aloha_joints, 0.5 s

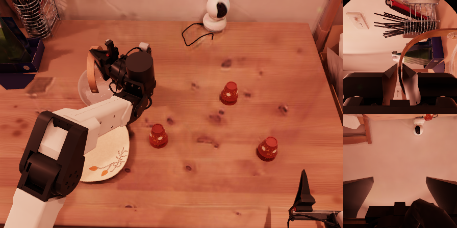R joints 0 2 1 0 0 2, 246 -307 186, 100 0 -3, 1 100 5, 88. L joints -26 146 109 40 -76 92, 599 200 177, 64 77 1, 1 1 -100, 7. Camera -12 -10 769, 58 1 -82, 0 -100 -1
[-0.455, 2.540, 1.910, 0.690, -1.326, 1.605, 0.08, -0.006, 0.026, 0.014, 0.003, -0.006, 0.043, 1.00]

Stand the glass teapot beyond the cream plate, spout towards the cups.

[-0.458, 2.542, 1.908, 0.685, -1.325, 1.609, 0.36, 0.124, 0.170, 0.030, 0.086, 0.101, 0.033, 0.80]
